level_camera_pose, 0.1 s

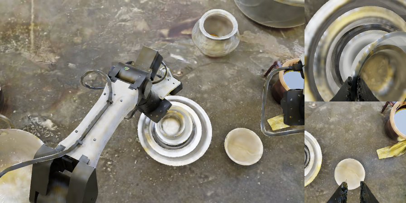R 296 517 233, -3 87 49, 100 1 4, 16. L 28 707 287, 40 92 3, 67 -27 -70, 8. Camera 825, 0 91 42, 100 0 0
R574629308497587549600501504016 L507677322540592503567473430008

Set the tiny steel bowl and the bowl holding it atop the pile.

L507677323540592505567475430000
